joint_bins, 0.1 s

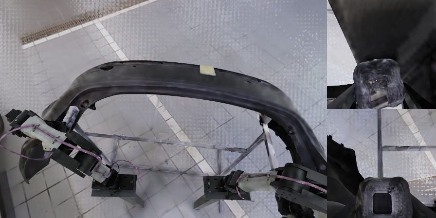R joints -122 108 57 -59 -30 57, -52 -508 1146, 57 -2 -82, 7 100 2, 41. L joints 62 85 76 -71 24 -118, 195 494 1314, 44 -4 -90, 4 100 -3, 43. Camera -168 11 2097, 52 3 -85, 2 -100 -2

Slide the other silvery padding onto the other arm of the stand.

130 127 127 129 128 130 0 128 128 128 128 128 128 0
